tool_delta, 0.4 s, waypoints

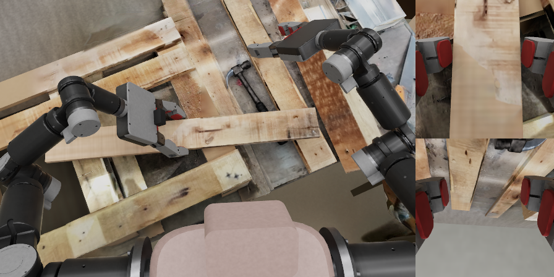R 179 1035 663, -39 77 51, -80 -2 -59, 106. L -91 1092 369, 49 87 5, 7 2 -100, 89. Camera 1213, -1 95 31, 100 1 0

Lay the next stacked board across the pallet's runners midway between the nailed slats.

R498499500500500500500 L507500487500500500451
